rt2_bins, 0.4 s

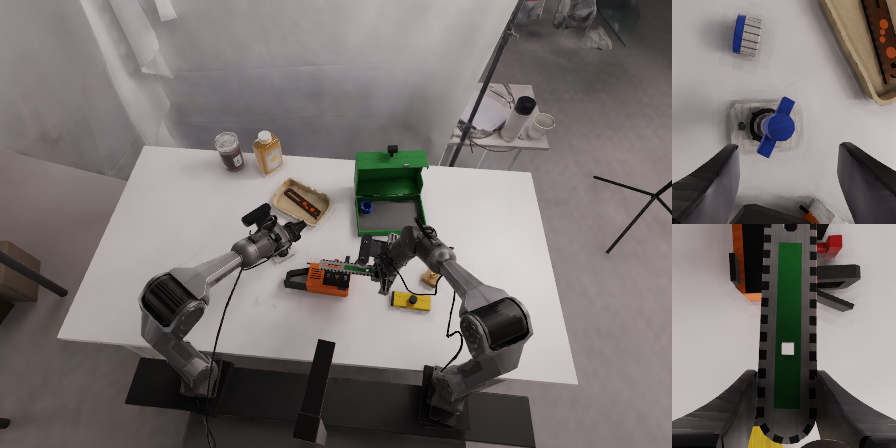R 264 -121 124, 5 31 -95, 99 -16 0, 32. L 343 147 124, 44 9 -89, 55 -81 20, 55. Camera -150 -30 1059, 51 2 -86, 6 -100 1

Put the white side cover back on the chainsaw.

0 125 116 102 151 124 137 255 123 132 115 159 123 80 115
